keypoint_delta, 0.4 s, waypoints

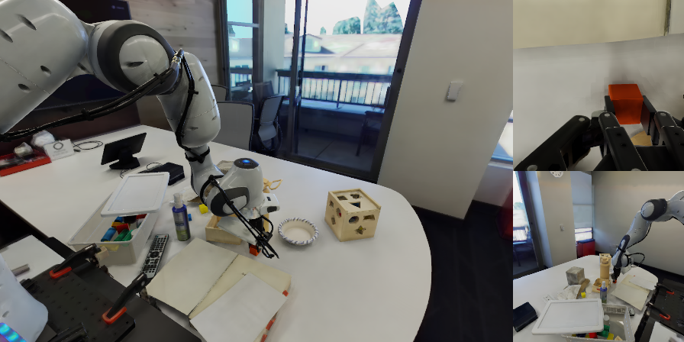R -9 617 667, 6 99 11, -83 -1 55, 29. Camera 643, 0 44 90, 100 1 0

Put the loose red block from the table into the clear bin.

R467477497483499511520500483
